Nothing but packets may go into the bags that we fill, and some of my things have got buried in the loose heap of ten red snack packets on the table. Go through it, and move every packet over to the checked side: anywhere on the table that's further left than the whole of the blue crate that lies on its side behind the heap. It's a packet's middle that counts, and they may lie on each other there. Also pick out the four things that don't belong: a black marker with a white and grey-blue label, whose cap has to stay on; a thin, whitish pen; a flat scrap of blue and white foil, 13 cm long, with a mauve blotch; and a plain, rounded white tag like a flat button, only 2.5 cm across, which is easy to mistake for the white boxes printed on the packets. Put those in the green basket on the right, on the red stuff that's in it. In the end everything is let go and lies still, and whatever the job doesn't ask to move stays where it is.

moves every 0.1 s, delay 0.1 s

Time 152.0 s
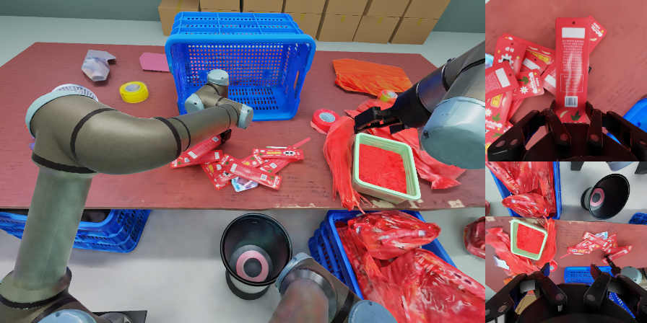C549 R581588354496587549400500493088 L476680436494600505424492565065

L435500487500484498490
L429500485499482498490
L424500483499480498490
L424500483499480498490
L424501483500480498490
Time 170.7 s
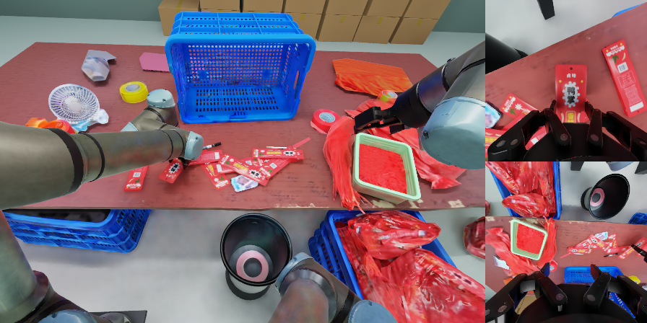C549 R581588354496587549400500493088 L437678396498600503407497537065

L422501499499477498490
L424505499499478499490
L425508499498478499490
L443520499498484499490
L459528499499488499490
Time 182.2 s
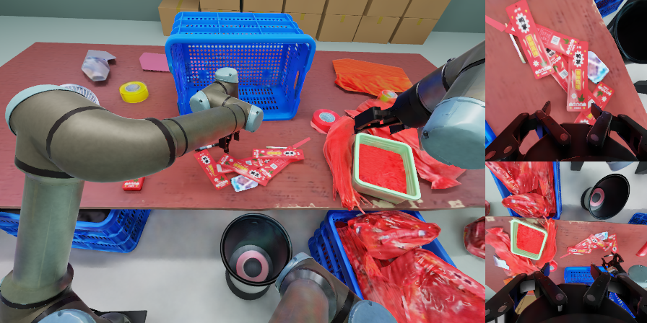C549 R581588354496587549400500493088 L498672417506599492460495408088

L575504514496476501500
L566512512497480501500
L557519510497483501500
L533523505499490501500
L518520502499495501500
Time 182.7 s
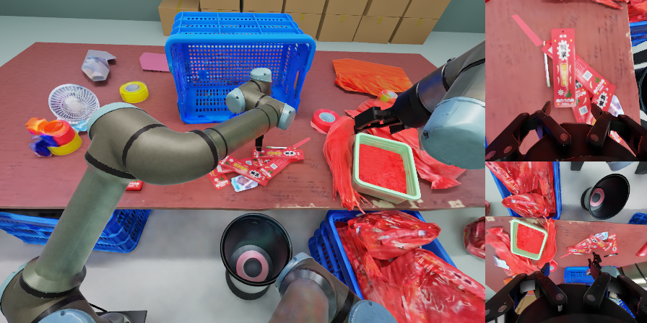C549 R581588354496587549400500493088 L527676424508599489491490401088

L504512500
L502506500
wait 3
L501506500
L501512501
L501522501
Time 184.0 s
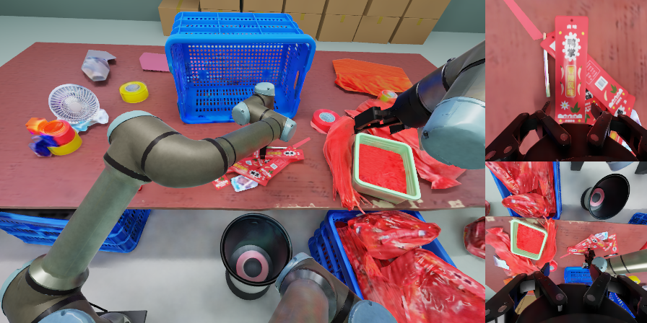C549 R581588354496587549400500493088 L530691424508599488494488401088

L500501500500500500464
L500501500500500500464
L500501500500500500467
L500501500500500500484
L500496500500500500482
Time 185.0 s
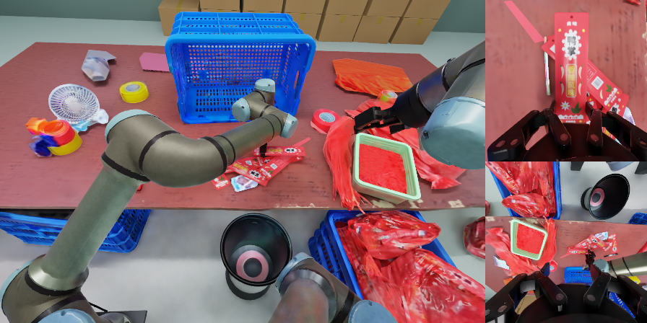C549 R581588354496587549400500493088 L530685424508599487494488401065

L500487501
L500492501
L500496501
L499498501
L500497501
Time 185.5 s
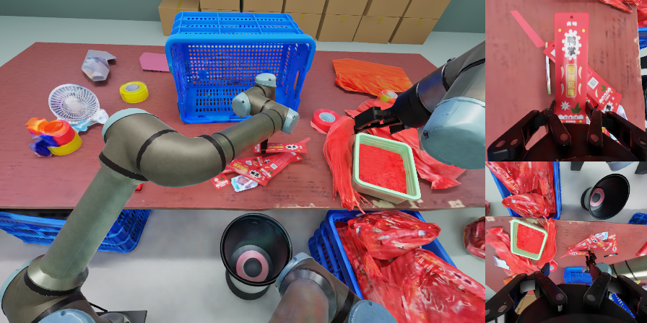C549 R581588354496587549400500493088 L530681424508599487493488401065

L500497501
L500498500
L500498500
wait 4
L496495500500501500490
L493490500501502500490
L475487500502508500490
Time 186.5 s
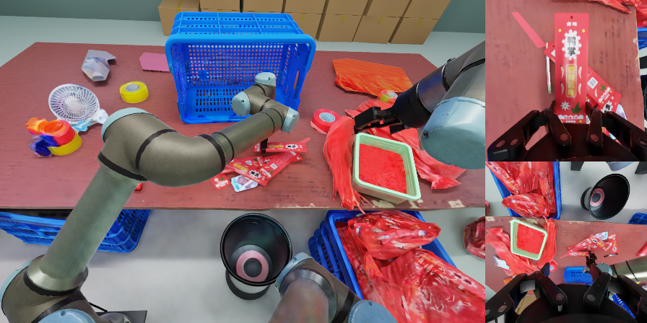C549 R581588354496587549400500493088 L529679424508599487493488401065

L460488500502513500490
L439492500503519499490
L433495501503521499490
L426499500504523499490
L427499501504523499490
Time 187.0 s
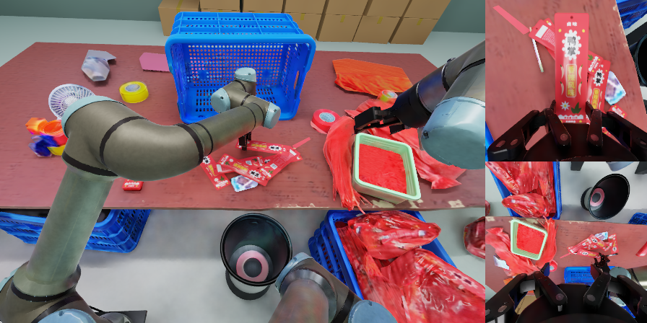C549 R581588354496587549400500493088 L507675423506599489469492405065

L425500500504523499490
L426500500503523499490
L426501500503523500490
L426501500503523500490
L426500500503523500490
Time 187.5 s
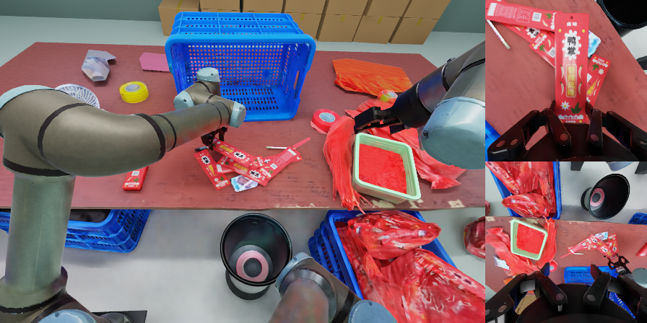C549 R581588354496587549400500493088 L471675422504600493435497424065

L426500500503524500490
L426500500503524500490
L426501500503523501490
L426500500502523501490
L426500500502523501490
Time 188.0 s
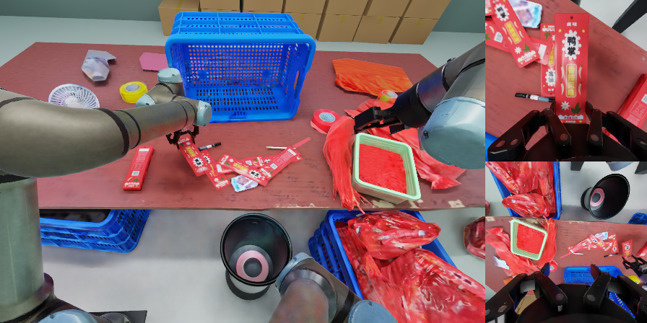C549 R581588354496587549400500493088 L441675420502600496414499450065

L426501500502523501490
L426501500502523501490
L428505500502523501490
L430508500502523501490
L446517500502517501490
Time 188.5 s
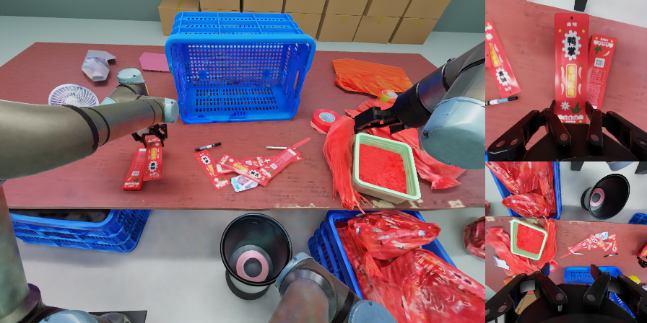C549 R581588354496587549400500493088 L407676419499600499401499484065

L462524500501512501490
L483526499500505501490
L492521499
L500513499499500500524
L501509500499500500524
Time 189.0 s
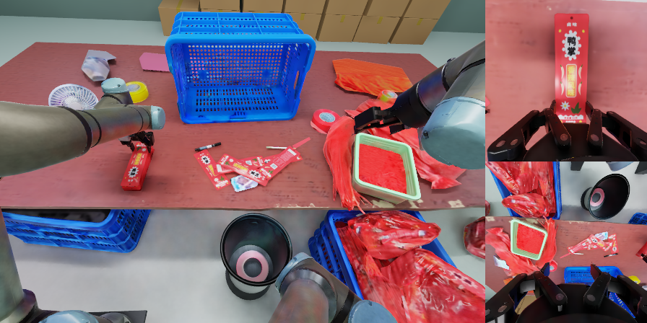C549 R581588354496587549400500493088 L395684419498600501400498497065

L501505499500500500524
L500503500500500500515
L500502499
hold
hold
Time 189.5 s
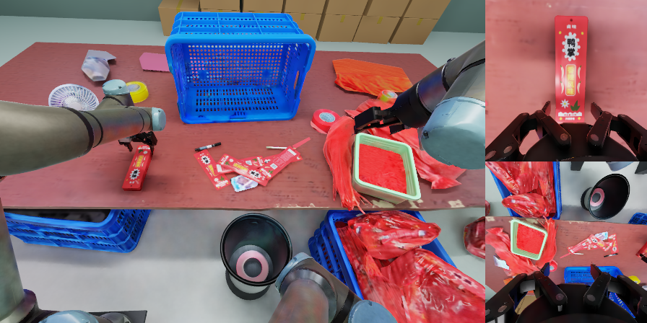C549 R581588354496587549400500493088 L395685419498600501400498497088

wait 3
L501494500
L502487500
L518474498500503500500
L534466497501506500500
L557472494501509501500
L568483492501511501500
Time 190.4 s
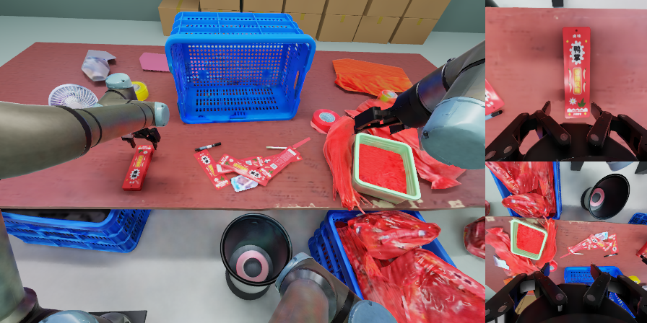C549 R581588354496587549400500493088 L405676418498600501400498503088

L577494490500512501500
L577496490500513501500
L577498490500512501500
L578498489501512501500
L578498489501512501500
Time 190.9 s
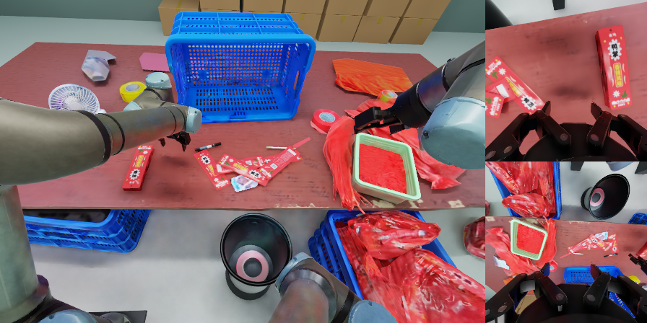C549 R581588354496587549400500493088 L436675415497600501402497521088

L578498490501513501500
L577498491500513502500
L578499490500513502500
L578499490500512502500
L577500490500512501500
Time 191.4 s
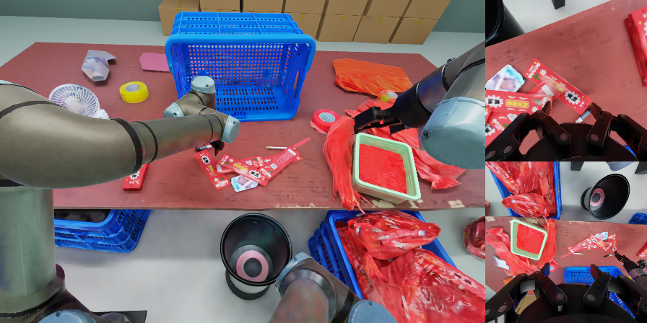C549 R581588354496587549400500493088 L475675412495600503409494541088

L577500490500512501500
L577500490500513501500
L578500490500513501500
L578500490500512502500
L578501490500512502500
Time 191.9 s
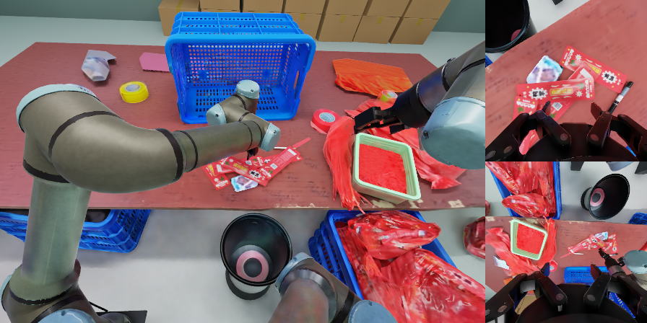C549 R581588354496587549400500493088 L506675409494600503418493557088

L578501489500512502500
L569506491500512501500
L562510492500510501500
L539515495500507501500
L524516496499504501500
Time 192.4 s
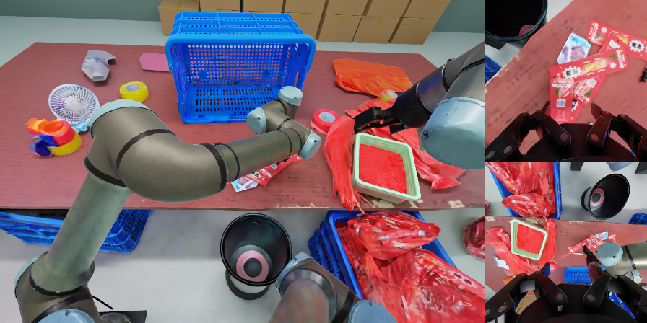C549 R581588354496587549400500493088 L537677407492600505429491570088

L506510498
L504504499
hold
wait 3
L498504497
L495509494
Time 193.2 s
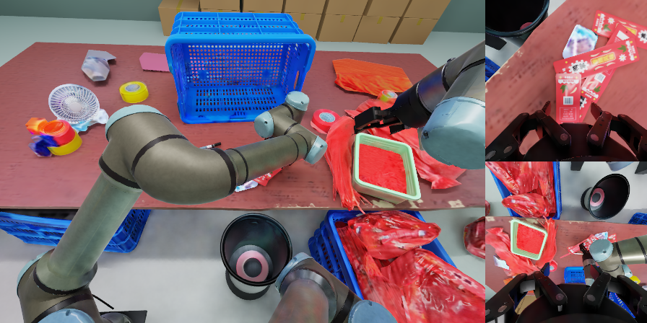C549 R581588354496587549400500493088 L541681406491600504431491572088

L493519491
L492524491
L494523494
L497518498
L500509501
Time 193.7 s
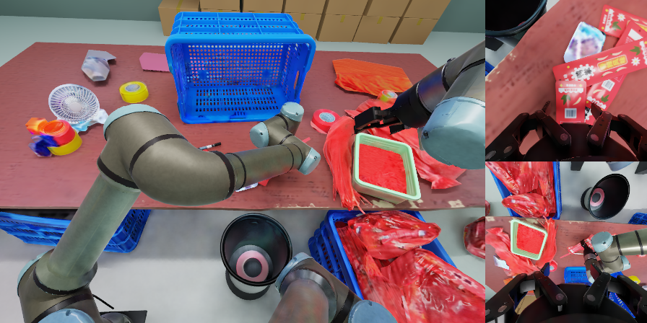C549 R581588354496587549400500493088 L538689403492600504431491572088

L499507500
L499503500500499499464
L499503500500499499464
L499501501500499500467
L499499501500500500484
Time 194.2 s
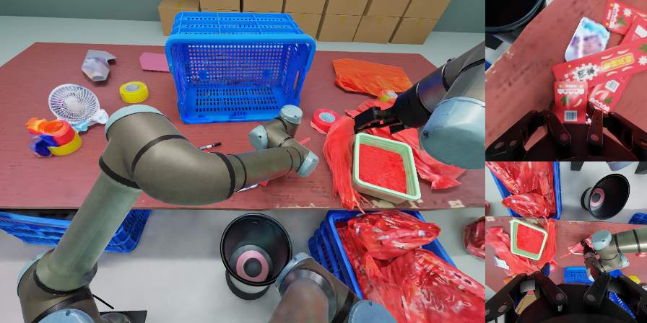C549 R581588354496587549400500493088 L538692403492600504430492571066

L500495501500500500482
L500492500500500500483
L500478500500500500460
L500469500501500500460
L501470500501500499460
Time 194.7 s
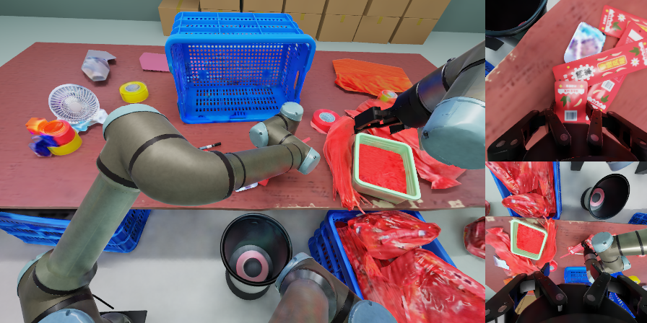C549 R581588354496587549400500493088 L538686403492600504430492571065

L501478500
L501489500
L501495500
hold
hold
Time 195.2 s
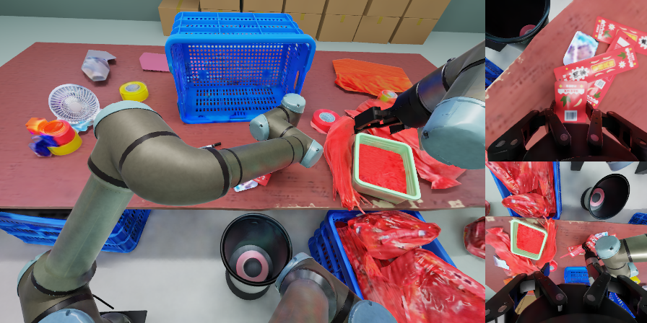C549 R581588354496587549400500493088 L538681403492600504430491571065

hold
L497493500
L492488500500499500490
L472486498500495500490
L454488496499492500490
L435493495500489499490
L428496495500488498490
